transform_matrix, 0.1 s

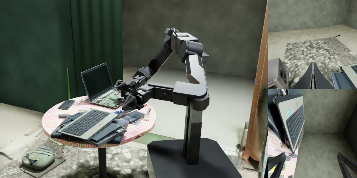R 456 128 156, 71 70 -6, 2 6 100, 99. L 434 549 245, 71 68 -18, 69 -72 1, 2. Camera 524 1844 819, -10 -93 -34, -99 11 0
right matrix: -0.701 0.021 0.713 0.456 0.713 0.058 0.699 0.128 -0.027 0.998 -0.055 0.156; gripper: 0.099
left matrix: 0.127 0.693 0.709 0.434 0.129 -0.721 0.681 0.549 0.983 0.005 -0.181 0.245; gripper: 0.002

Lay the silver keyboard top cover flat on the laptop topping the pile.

right matrix: -0.719 0.021 0.695 0.431 0.695 0.041 0.718 0.123 -0.013 0.999 -0.044 0.172; gripper: 0.100
left matrix: 0.127 0.692 0.710 0.434 0.130 -0.721 0.680 0.549 0.983 0.006 -0.182 0.245; gripper: 0.003
